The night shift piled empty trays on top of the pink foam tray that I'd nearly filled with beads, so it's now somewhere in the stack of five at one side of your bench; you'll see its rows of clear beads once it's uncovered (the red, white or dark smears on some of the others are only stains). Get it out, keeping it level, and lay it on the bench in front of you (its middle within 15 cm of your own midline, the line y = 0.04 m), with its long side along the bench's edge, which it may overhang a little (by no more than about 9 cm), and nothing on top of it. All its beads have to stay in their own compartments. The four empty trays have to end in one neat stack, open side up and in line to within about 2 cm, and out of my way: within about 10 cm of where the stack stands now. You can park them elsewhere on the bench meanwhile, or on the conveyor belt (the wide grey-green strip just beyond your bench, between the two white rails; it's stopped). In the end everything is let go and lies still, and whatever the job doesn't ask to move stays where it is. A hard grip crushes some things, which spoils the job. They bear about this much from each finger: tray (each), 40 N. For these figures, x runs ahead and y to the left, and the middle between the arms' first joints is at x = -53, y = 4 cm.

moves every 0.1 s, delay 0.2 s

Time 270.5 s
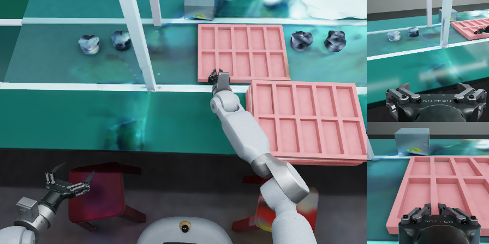C568 R536753417503550587600502496015e569690272 L414712296520555581597500476102e411668147

R499500500500499499521
R501501500500500499506
hold
hold
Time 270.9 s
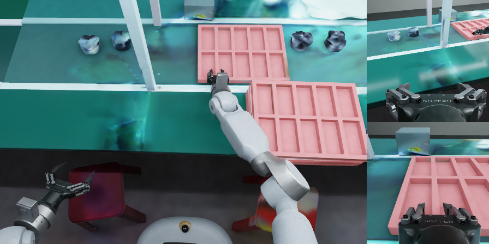C568 R535753417503549587600501495040e569689273 L414712296520555581597500476102e411668147

hold
hold
hold
hold
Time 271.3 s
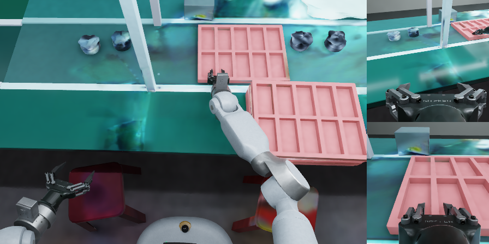C568 R535754417504549587600501496040e570689272 L414712296520555581597500476102e411668147

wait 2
R500491499
R501483499
R507466489
R515455478
R521448465
R522448456
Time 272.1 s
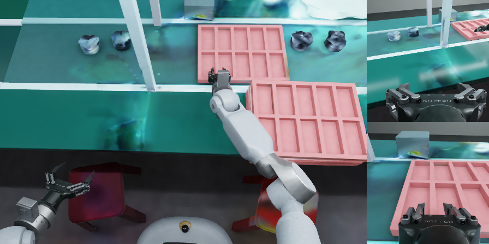C568 R537745414504550586600500495040e576689269 L414712296520555581597500476102e411668147

R527457448
R529463445501500501500
R532476440e552491454
R533484438e554484451
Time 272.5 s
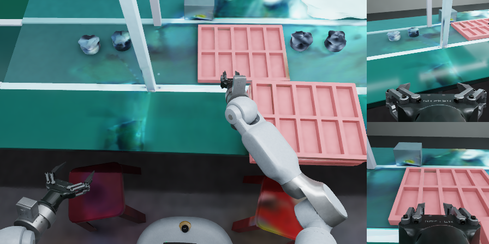C568 R548728395505550586600500495040e594691254 L414712296520555581597500476102e411668147

R536493436
R534498435500500501500
R536499435
R536499435
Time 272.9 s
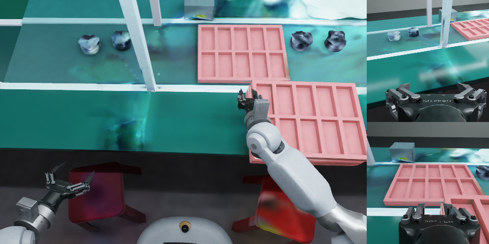C568 R561722371504550587600501494040e613685234 L414712296520555581597500476102e411668147

R535499435
R535500435
R532501439499500499500
R529501444e524418483
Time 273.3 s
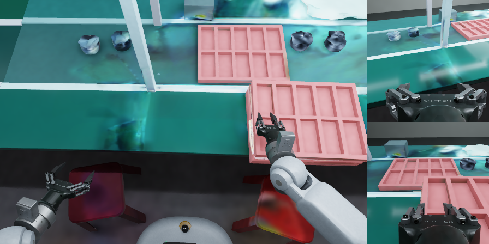C568 R575722345505549587600502493040e629666212 L414712296520555581597500476102e411668147

R519501459e515435497
R511502472
R504501487
R500501495
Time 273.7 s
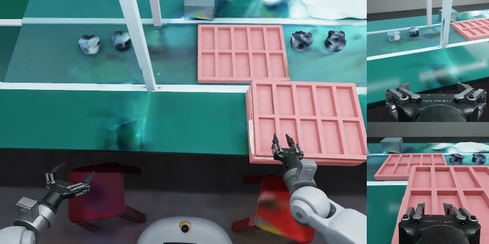C568 R586722326506549587600502492040e638639205 L414712296520555581597500476102e411668147

hold
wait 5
R500506500
R500512500
R500520499
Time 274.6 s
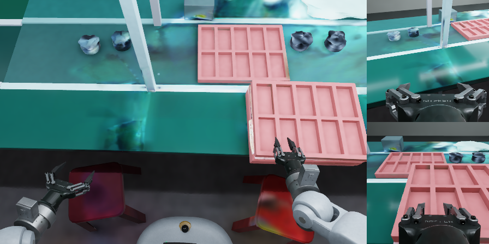C568 R586722324505550587600501493040e639635206 L414712296520555581597500476102e411668147

R500523499
R501520499
R501514500
R501507500499500500467
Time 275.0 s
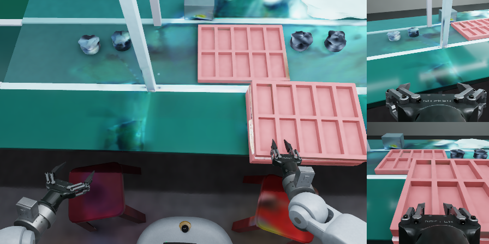C568 R585729323505550587600501494040e638642203 L414712296520555581597500476102e411668147

R500503500499500500467
R501501500500500500477
R501500500500500500492
R501501500500500500492
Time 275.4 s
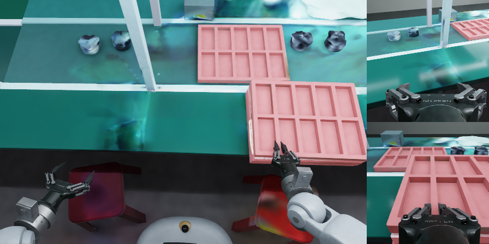C568 R585731323505550586600502493015e637645202 L414712296520555581597500476102e411668147

R500501500500500499492
R500495500
R500488500
R500483501
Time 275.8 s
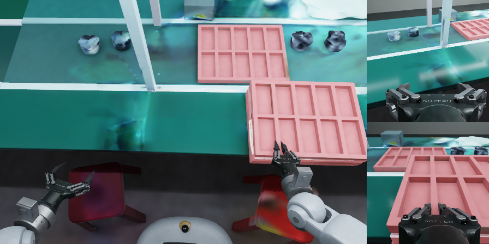C568 R585731323505550586600501493015e637644203 L414712296520555581597500476102e411668147

R500482501
R499488501
R499495501
hold
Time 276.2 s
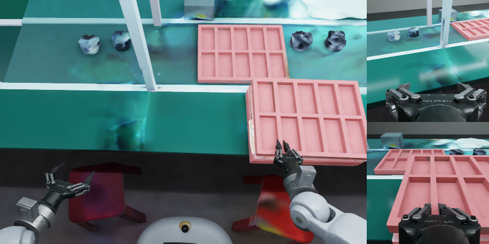C568 R586726323505550586600501493015e638639204 L414712296520555581597500476102e411668147

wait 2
R496499508
R491499516
R481497536
R474496550
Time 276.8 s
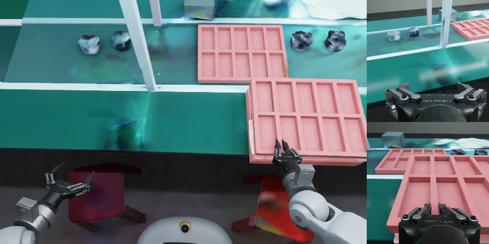C568 R584726325505551586600500494015e637644205 L414712296520555581597500476102e411668147

R466495561502500502490
R464496565
R464496567e455563548
R463497567e455549554
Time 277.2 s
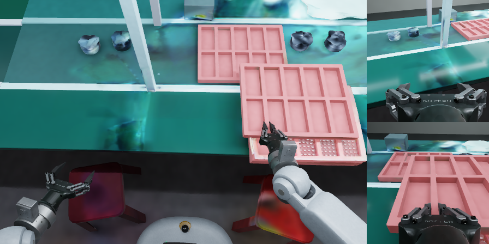C568 R574726344504551586600500495015e627671210 L414712296520555581597500476102e411668147

R463498566
R463498565
R464499564501499500490
R464499565
